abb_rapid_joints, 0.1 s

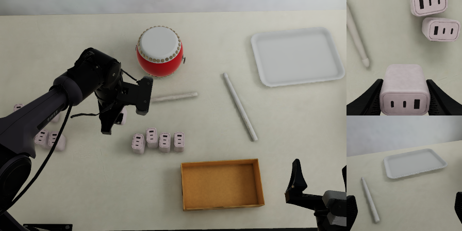R joints -10 0 0 3 21 3, 177 -310 209, 96 -4 -26, -6 -100 -6, 100. L joints -29 106 -77 1 64 68, 322 149 121, 1 -1 -100, -100 6 -1, 43. Camera 17 -13 858, 38 3 -93, 5 -100 -1
T_ROB_R: MoveAbsJ [-9.9,-0.4,-0.3,3.2,20.5,2.7], vmax, fine, tool0;
T_ROB_R: g_MoveTo 99.8;
T_ROB_L: MoveAbsJ [-28.7,106.1,-77.4,0.8,64.3,67.6], vmax, fine, tool0;
T_ROB_L: g_MoveTo 43.1;

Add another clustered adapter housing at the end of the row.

T_ROB_L: MoveAbsJ [-40.7,111.1,-85.9,1.2,67.3,52.4], vmax, fine, tool0;
T_ROB_L: g_MoveTo 32.6;
